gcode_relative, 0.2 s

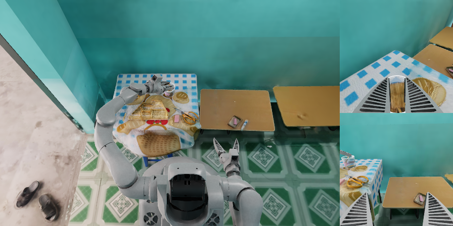R 343 -258 343, 93 -1 -36, -2 -100 -2, 119. L 771 84 331, 56 -61 -55, -73 -68 0, 32. Camera -154 41 1502, 51 3 -86, 2 -100 -2

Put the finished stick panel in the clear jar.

T1 G91 G1 X0.0 Y0.0 Z0.0 A0.0 B0.0 C0.0 S119.1
T2 G91 G1 X-0.2 Y0.5 Z-4.1 A0.0 B0.0 C0.0 S27.0
